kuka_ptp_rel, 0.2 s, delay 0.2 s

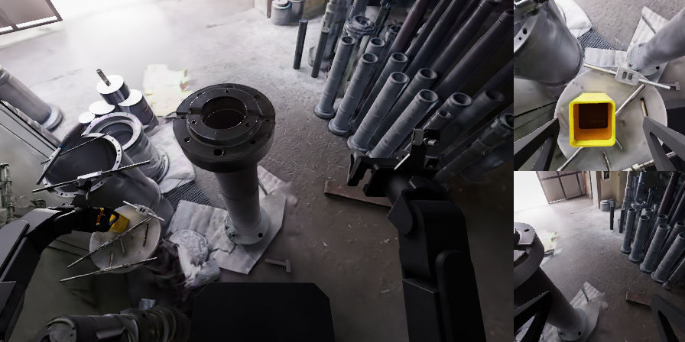R joints 14 4 -2 -124 -7 -2 41, 481 -220 400, 93 2 -37, 0 -100 -4, 99. L joints 1 -35 5 54 24 -30 -35, 447 493 117, 42 -7 -90, -12 -99 2, 86. Torso joints 0. Base. Camera 217 23 784, 50 0 -86, 1 -100 0

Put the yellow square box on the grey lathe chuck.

L: PTP_REL {A1 0.04, A2 -0.13, A3 -0.14, A4 -0.22, A5 -0.14, A6 -0.05, A7 0.13}
L: GRIP(86.0)
